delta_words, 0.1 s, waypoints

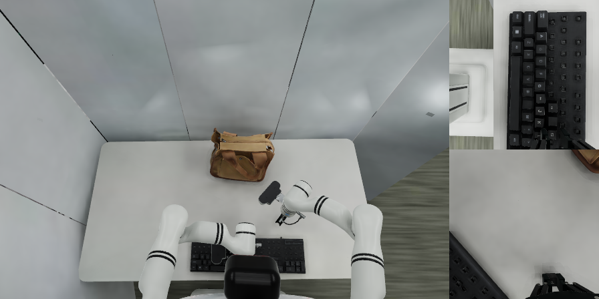R 219 1219 276, 0 100 -1, 65 1 76, 14. L 51 1208 148, 0 100 0, 1 0 100, 22. Camera 1246, -1 90 43, 100 1 0

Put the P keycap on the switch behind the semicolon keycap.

R left 29 up 30 near 22 tipaway 1 cw 28 close 14 L left 6 up 24 away 1 tipaway 0 close 3
